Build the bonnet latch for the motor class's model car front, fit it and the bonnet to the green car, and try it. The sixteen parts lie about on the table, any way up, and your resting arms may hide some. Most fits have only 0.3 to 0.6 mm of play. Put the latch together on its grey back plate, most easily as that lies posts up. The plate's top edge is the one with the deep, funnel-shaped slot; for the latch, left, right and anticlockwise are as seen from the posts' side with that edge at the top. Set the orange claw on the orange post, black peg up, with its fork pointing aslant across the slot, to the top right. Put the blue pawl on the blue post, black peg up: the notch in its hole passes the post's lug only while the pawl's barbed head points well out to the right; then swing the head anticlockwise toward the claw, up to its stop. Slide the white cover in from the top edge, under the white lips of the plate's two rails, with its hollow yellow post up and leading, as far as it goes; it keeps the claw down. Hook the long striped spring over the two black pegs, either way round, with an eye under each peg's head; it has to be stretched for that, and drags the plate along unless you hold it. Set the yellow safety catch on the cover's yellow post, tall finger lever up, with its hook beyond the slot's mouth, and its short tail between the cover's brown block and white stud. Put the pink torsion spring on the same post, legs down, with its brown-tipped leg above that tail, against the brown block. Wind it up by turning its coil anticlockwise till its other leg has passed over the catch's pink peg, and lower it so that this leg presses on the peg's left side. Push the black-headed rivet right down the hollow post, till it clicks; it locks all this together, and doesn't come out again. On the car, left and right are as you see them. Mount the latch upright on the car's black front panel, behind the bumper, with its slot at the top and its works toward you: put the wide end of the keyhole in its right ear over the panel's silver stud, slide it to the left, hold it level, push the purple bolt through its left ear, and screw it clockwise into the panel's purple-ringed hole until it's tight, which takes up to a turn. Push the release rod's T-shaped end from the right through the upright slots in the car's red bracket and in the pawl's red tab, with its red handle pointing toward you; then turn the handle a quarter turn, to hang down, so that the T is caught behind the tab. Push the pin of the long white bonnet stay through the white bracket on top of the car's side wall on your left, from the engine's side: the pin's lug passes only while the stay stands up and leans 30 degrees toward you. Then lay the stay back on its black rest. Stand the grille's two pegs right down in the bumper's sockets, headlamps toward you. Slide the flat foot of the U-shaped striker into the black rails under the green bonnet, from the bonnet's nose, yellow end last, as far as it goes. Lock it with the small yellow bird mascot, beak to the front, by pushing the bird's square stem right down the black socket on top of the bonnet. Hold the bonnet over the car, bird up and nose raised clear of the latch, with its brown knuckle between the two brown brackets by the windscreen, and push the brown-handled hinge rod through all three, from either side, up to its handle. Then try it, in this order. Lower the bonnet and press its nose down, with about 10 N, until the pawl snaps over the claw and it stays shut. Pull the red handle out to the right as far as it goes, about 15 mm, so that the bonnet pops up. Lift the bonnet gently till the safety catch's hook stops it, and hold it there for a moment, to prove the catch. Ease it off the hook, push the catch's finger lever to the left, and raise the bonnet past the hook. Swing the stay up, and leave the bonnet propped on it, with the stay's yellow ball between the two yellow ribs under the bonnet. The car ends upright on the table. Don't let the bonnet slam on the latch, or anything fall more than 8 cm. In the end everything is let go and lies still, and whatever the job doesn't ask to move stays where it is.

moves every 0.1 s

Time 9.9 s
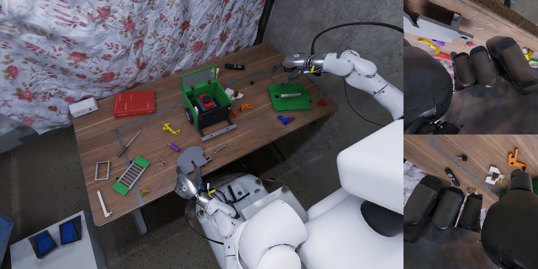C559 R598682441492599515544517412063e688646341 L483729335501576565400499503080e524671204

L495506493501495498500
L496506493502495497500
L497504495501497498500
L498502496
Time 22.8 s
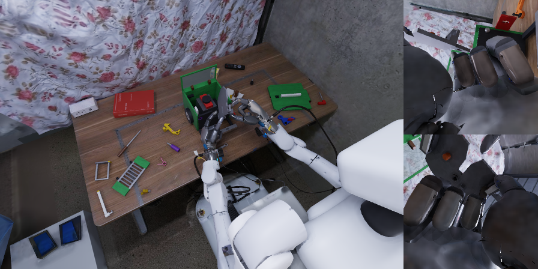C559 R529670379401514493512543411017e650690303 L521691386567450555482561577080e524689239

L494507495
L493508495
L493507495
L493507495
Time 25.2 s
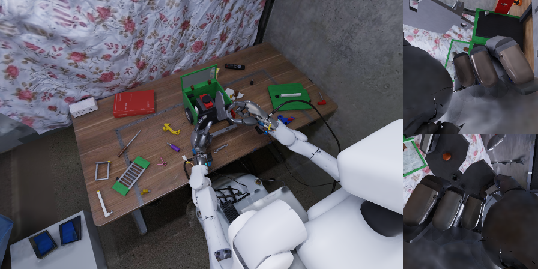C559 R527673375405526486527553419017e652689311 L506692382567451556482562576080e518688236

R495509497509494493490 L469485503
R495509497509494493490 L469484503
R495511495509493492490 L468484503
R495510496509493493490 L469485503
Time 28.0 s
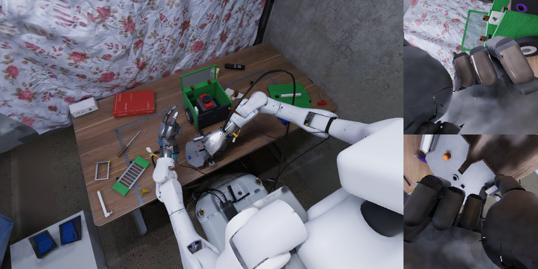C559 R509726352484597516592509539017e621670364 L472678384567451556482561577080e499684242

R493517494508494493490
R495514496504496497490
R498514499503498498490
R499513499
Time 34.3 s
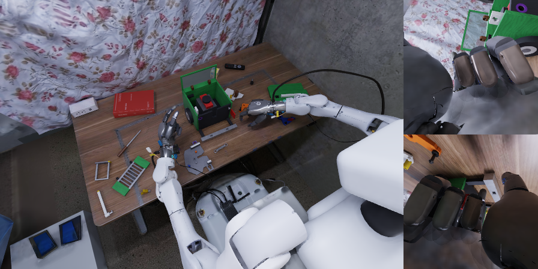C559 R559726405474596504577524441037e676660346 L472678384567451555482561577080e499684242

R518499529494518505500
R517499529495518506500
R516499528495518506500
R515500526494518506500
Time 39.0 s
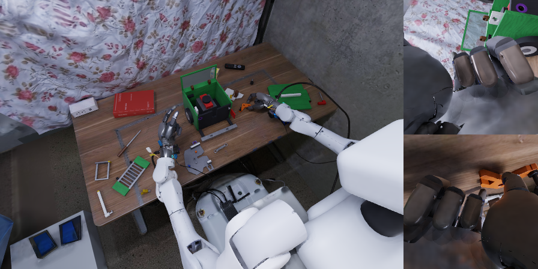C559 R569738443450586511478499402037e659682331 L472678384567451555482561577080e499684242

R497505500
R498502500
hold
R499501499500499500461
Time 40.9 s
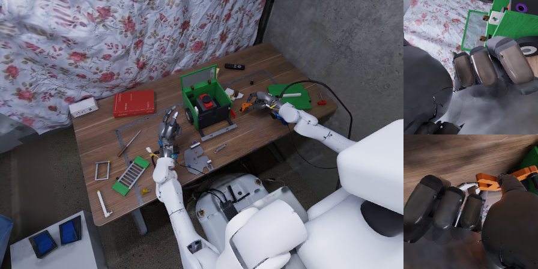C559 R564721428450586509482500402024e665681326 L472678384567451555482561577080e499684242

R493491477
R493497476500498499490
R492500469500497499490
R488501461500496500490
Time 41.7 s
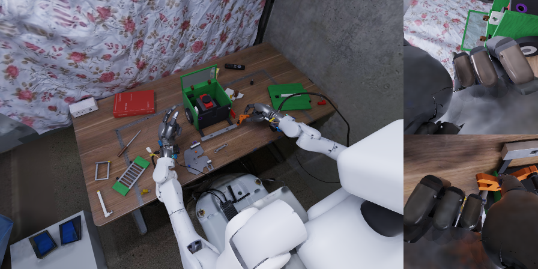C559 R558721409449586507487501401024e668681318 L472678384567451555482561577080e499684242

R493512475
R493514477499498500490
R494517477
R493522473499498500490
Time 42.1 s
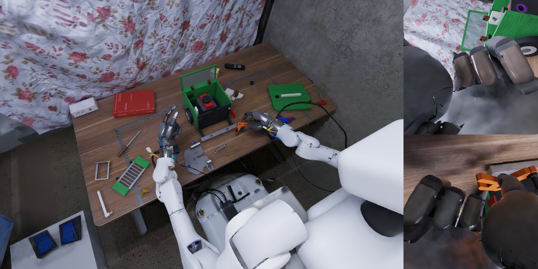C559 R555728399449586506490501401024e668682312 L472678384567451555482561577080e499684242

R493519477
R496517485500498500490
R497515491e501500499
R500515494
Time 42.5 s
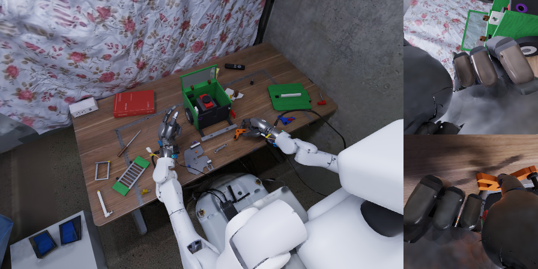C559 R554734393449586505491501400024e668682310 L472678384567451555482561577080e499684242

R499512495
R499509496
R499507496
R499506497
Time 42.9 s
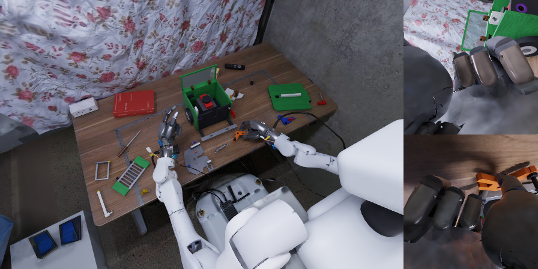C559 R553737392449586505492501400024e668682309 L472678384567451555482562577080e499684242

R499507498
R499508499
R499505499
R499502500
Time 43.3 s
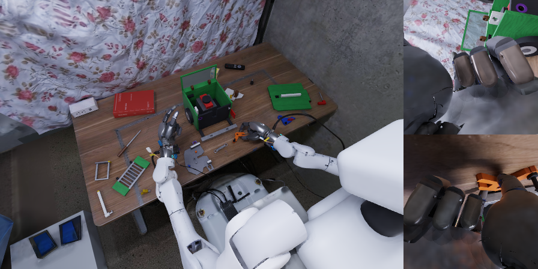C559 R553739392449586505492501400024e668683309 L472678384567451555482562577080e499684242

hold
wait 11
R501501499499500499520
R501501499499500499520
R500501499500500500514
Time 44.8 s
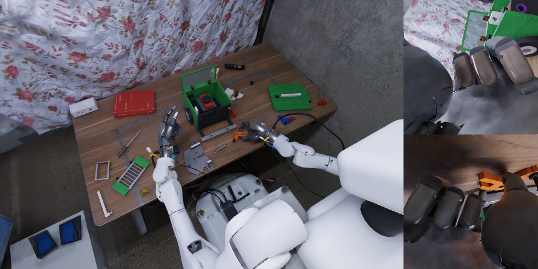C559 R553739393449586505491501400038e667683309 L472678384567451555482562577080e499684242

R499501497
R499501497
R499501497
R500501497
R500501497
R500501498
R500501498
R500501498
R500501498
R500501498
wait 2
R507489499 L513506495500503507500
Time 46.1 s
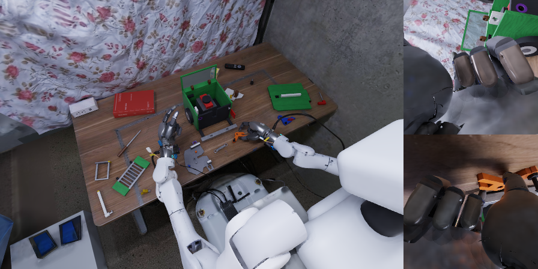C559 R553739391449586504492500400039e668682309 L473678384568452555481561577080e499684242

R514477499 L525513491501506515500
R522470509 L527516490500506515493
R526470516 L524516491500506513493
R527473518 L521512492500505511500
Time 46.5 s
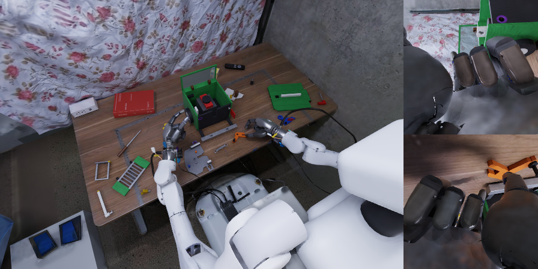C559 R562731393449586503492499400039e675677308 L482683381581467548475555579076e497683240

R527489519 L520512493500505511500
R528506519 L521512492501506512500
R531516519 L520512492501505512500
R520508514 L523515492500506514493
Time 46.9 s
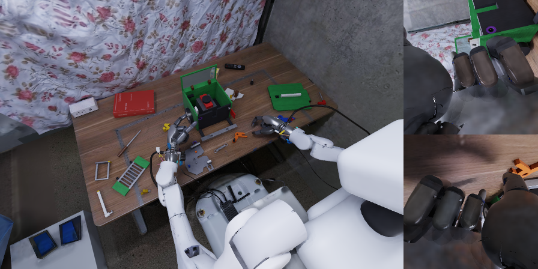C559 R570733397448586503493499400039e680673307 L489686378588479543472550582076e496682238

R508500509 L528516491501507516493
R500494506 L530516491501508517495
R500494506 L530517491501508517500
R500494506 L529516493501508518500
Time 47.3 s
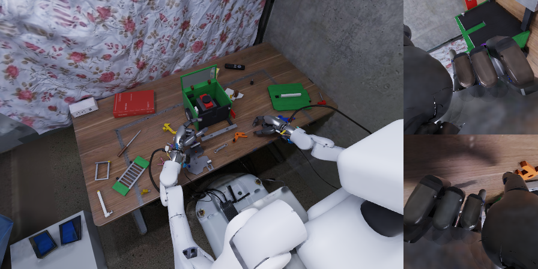C559 R573734398449586503492499400039e681672307 L502693374595504532469541586066e493681237

R499495505 L529516494501508518500
R499495505 L527514496501508517493
R499495504 L527514497502508517493
R500496504 L526513499502508518494
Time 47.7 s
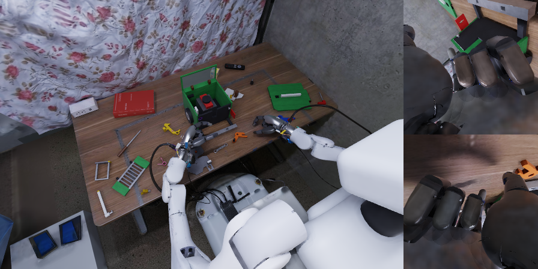C559 R573734398449586504492499400039e681672307 L512700373593528522470531590057e490679238

R500496504 L526513499501508518500
R499496504 L525512501502508517500
R500496504 L524514502502508517500
R500496504 L524513504502508518493
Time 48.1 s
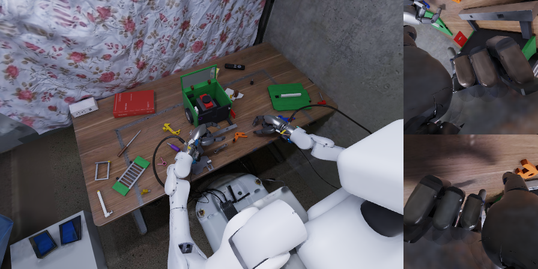C559 R573734399449586504492500400039e681672307 L522706373585551513473522594052e487678241

R500496503 L524512505502508518493
R499497503 L523512506501508517495
R500497503 L522513507501508517500
R500496503 L522513509502508518500
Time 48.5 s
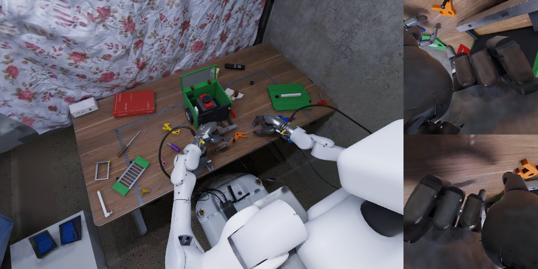C559 R573734399449586504492500400039e681672307 L530713376570572505478514597045e485678246

R499496503 L522513510502508518500
R500497503 L522512511502508517500
R500497503 L522512512502508517500
R500497503 L522512513501508517500
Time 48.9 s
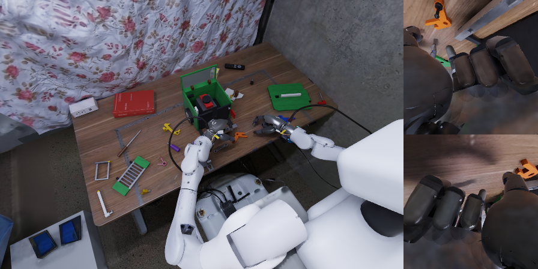C559 R573734399449586504492500400039e681672307 L537719380549587500486507599045e484679254

R500497503 L522511514501508517500
R500497503 L521511515502509517500
R500497503 L521512516502509517500
R499498502 L519512515502507515500
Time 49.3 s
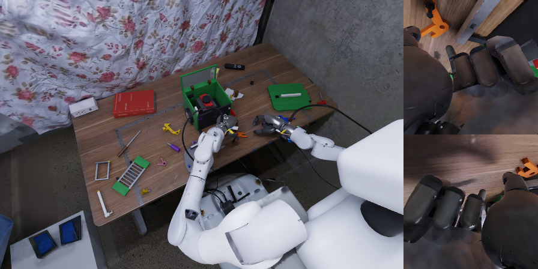C559 R573734399449586504492500400039e681672308 L544725386525597498496503600045e486679265

R499498501 L517509513501506513500
R499498501 L513508510500505511500
L509503507501503506500
L507503505501503504500
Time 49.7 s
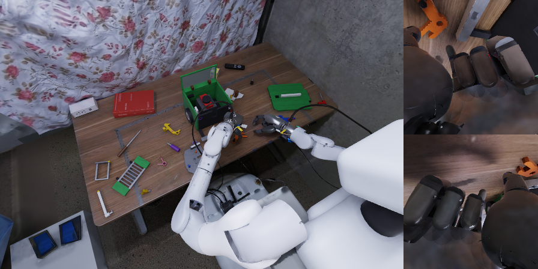C559 R573733399449586505492501400039e681672308 L548728389512599498502501600045e488680273

L506505505500503505500
L507504505500503505500
L508503505501502505500
L507504504501502505500
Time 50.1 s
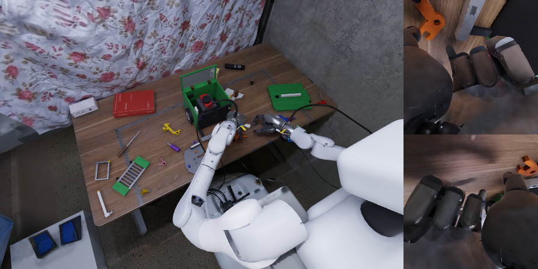C559 R573733399449586505492501400039e681672308 L550729391504600499504501600045e489679276

L507504504500503504500
L506504504500502504500
L504501503
L504500500
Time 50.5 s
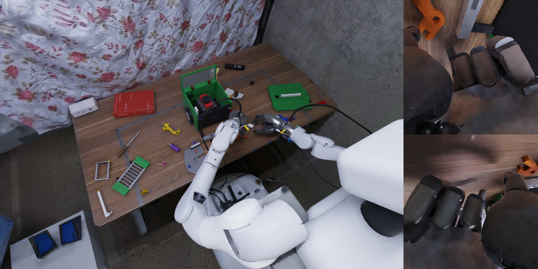C559 R572733399449586505492501400039e681672308 L552731392500600499506501600045e490679279

hold
hold
L501507499501501500500
L501512498
L500515496501502500500
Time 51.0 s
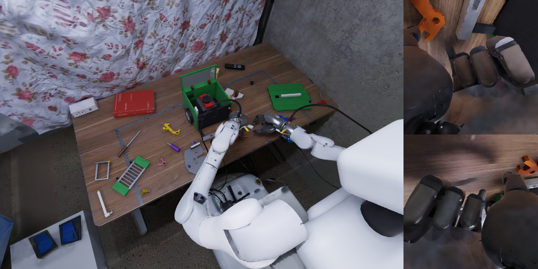C559 R572733399449586505492501400039e681672308 L552733392500600501508499600045e490680278

L500514495
L499511496
L500509497
L500509498
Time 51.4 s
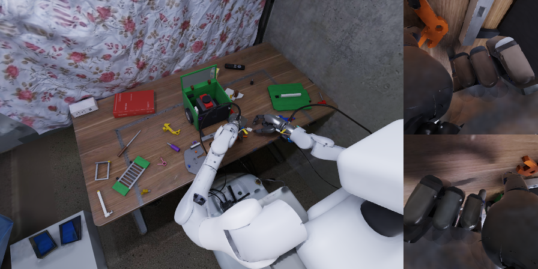C559 R572733399449586505492501400039e681672308 L551736392500600501508499600045e490680277

L500510498
L501508498
L502504498
L502502499
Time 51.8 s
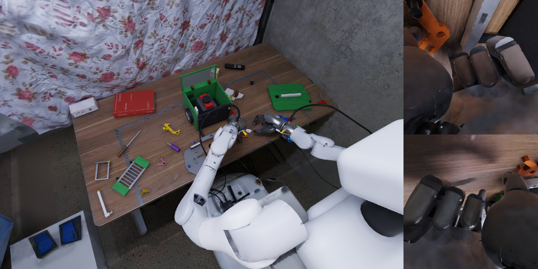C559 R572733399449586505492501400039e681672308 L551738392500600501508499600045e490680277

L502502499500501500486
L502502499500501500486
L501502499500501500467
L501501500500500500472
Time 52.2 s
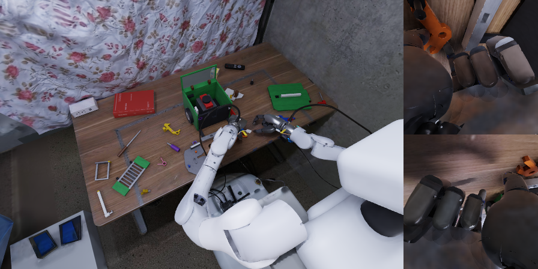C559 R572733399449586505492501400039e681672308 L551739391500600501509499600025e490680277

L501501500500500500478
L501501500500500500478
L501501499500500500478
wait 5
L500487499
L499474498
L485472496501502499490
